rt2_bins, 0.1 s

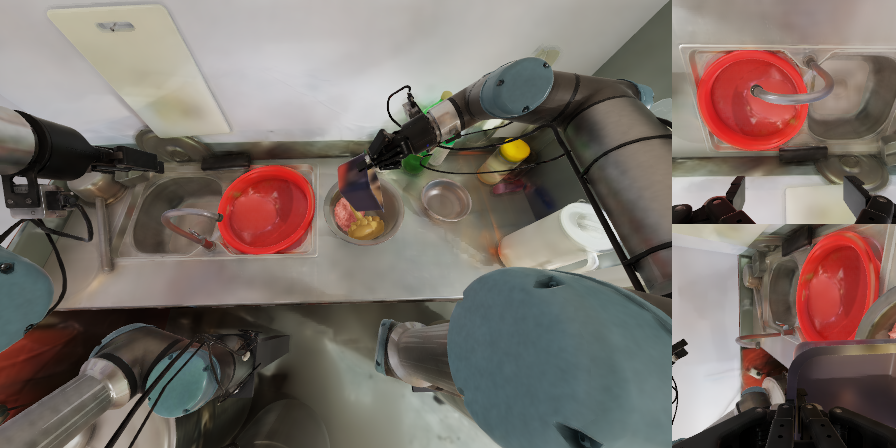R 448 -85 337, -22 85 -48, 3 -49 -87, 4. L 381 360 430, 48 0 -88, 0 100 0, 87. Camera 102 -9 776, 41 -1 -91, -2 -100 0

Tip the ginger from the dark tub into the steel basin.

0 128 128 131 113 128 128 255 128 128 128 128 128 128 1
